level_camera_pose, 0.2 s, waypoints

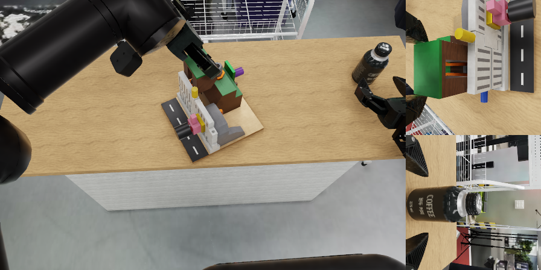R 469 667 514, -5 26 96, 100 0 5, 84. L 15 564 475, 45 86 24, -46 0 89, 70. Camera 827, 0 89 45, 100 0 0
R617667378495526596600500505084 L504641369545586524454500589070

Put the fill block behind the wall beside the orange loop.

L503642369545586524453500588029
